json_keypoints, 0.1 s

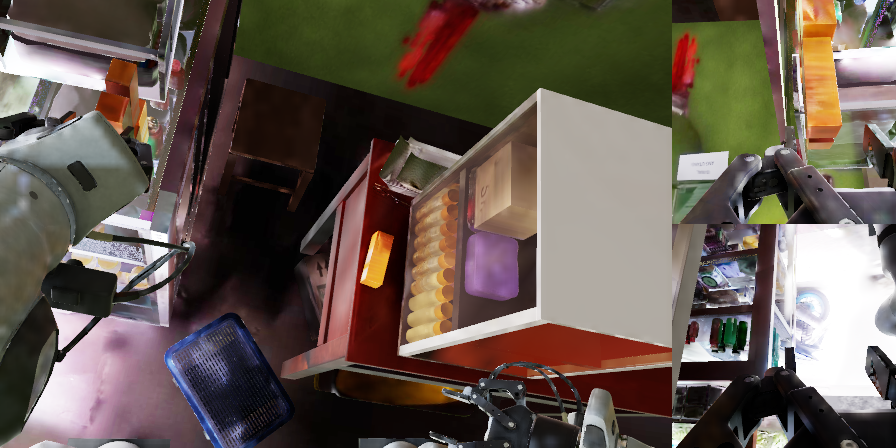R 130 -138 1035, 29 72 -64, -94 35 -4, 54. L 397 314 1209, 70 -10 -71, 15 99 1, 52. Camera 129 216 1751, 33 -26 -91, 1 -96 27
{"right": {"points": [95.3, -224.2, 1111.5, 164.7, -151.2, 1036.6, 95.4, -125.6, 1033.9]}, "left": {"points": [312.7, 326.2, 1293.9, 402.1, 350.1, 1209.4, 391.4, 278.5, 1208.9]}}

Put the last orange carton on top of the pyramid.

{"right": {"points": [95.2, -224.3, 1111.5, 164.5, -151.2, 1036.6, 95.5, -125.7, 1033.9]}, "left": {"points": [313.2, 309.7, 1291.9, 409.1, 342.4, 1212.7, 387.0, 252.8, 1203.2]}}
